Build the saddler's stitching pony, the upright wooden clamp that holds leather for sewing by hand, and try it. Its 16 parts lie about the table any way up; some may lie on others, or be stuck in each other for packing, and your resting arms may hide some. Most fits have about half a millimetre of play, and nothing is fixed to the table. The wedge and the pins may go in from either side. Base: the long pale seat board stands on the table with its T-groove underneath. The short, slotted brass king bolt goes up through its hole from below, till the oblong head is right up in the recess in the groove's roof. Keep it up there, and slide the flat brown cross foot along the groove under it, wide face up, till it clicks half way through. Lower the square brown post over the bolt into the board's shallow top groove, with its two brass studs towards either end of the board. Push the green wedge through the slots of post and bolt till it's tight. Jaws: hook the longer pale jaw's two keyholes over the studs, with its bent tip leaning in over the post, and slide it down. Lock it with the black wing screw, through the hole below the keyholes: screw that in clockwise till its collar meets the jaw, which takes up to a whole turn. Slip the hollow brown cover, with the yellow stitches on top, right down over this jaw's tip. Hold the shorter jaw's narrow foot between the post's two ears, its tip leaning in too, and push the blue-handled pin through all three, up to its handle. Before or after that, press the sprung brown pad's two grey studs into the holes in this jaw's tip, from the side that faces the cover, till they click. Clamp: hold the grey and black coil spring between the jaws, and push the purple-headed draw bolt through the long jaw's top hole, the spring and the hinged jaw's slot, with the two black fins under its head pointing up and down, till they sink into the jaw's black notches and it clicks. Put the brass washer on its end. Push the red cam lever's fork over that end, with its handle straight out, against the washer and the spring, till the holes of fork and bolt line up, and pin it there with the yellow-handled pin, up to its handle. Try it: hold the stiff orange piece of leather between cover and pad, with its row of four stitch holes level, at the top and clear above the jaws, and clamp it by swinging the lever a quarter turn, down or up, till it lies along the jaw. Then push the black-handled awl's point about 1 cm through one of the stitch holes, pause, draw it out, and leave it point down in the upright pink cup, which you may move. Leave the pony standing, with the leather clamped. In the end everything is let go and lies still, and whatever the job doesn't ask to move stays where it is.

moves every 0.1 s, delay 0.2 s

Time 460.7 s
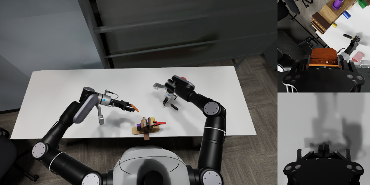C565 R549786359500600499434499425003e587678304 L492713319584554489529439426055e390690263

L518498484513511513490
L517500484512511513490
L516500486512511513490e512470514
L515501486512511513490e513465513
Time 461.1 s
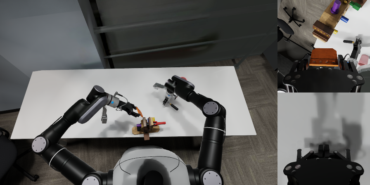C565 R549786360500600499434500425003e586678304 L497714314572568488527456414055e393682268

L512502488513510514490
L512503489513509514490
L511504489512509514490
L510504490512509514490e521460508
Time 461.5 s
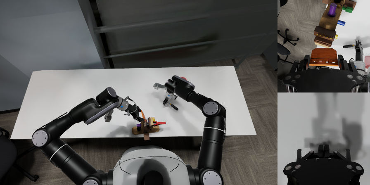C565 R550786360500600499434500425003e586678304 L503715308554584493520478405055e400669274

L508505492513508515490e523456504
L507504493512507514490
L505503494508505510490
L502504497503502504490e510480497
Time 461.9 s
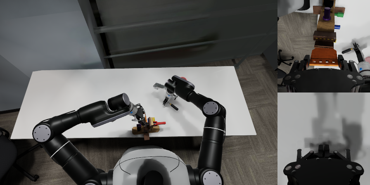C565 R549786360500600499434500425003e586678304 L507717305537593502513497401055e407658276

L500506499e505483493
L499507501
L500507500
L500507499501500501490e505487495
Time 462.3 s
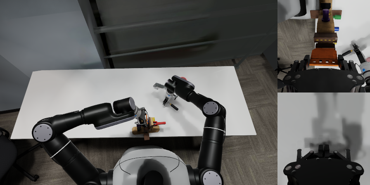C565 R549786360500600499434500425003e586678304 L507719305535594503512498401055e410652276

L500505499e505486495
L498501501
hold
hold
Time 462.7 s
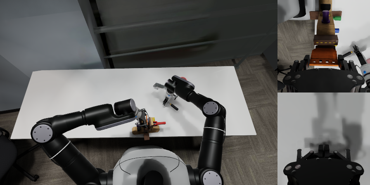C565 R549786360500600499434500425003e586678304 L507721305535594503512499401055e411649275

hold
R500502500501500501497 L500503501
R500504500501500502497 L500506501
R500504500 L500506501499500501490e508487496
R499504500502500502497 L500507500e509482493
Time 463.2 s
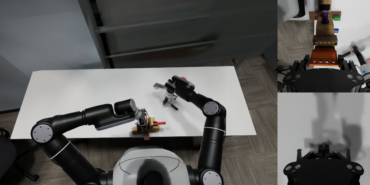C565 R550787360499600500434500425003e587678304 L507722305535594504512499401055e411648274

R499504500503500503497 L498506502
R500504498 L499504501
R500504499501500502497 L500505499
R499504500502500502497 L500507500e506488495
